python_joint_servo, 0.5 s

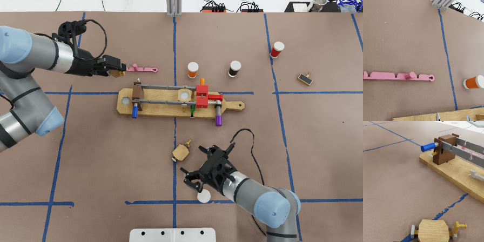R joints 8 -70 90 -22 64 27, 329 -57 50, 53 58 -62, 75 -67 2, 87. L joints -48 -120 -81 -148 -118 -74, 602 187 147, 30 -53 -80, -11 -85 52, 75. Camera 173 -11 813, 35 -2 -94, -2 -100 2
right.servo_j([0.131, -1.227, 1.568, -0.388, 1.117, 0.467])
right.gripper.move(0.087)
left.servo_j([-0.834, -2.091, -1.405, -2.585, -2.061, -1.290])
left.gripper.move(0.075)

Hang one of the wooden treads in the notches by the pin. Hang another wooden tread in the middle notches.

right.servo_j([0.124, -1.236, 1.556, -0.349, 1.110, 0.484])
right.gripper.move(0.088)
left.servo_j([-0.777, -2.305, -1.158, -2.765, -2.266, -0.248])
left.gripper.move(0.035)
